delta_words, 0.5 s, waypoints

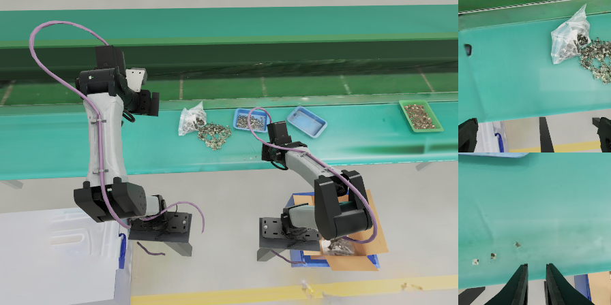R 183 824 461, 2 86 50, 100 1 -6, 13. L -258 587 482, 1 88 48, 100 2 -5, 90. Camera 894, 2 87 48, 100 -2 0

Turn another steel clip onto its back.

done
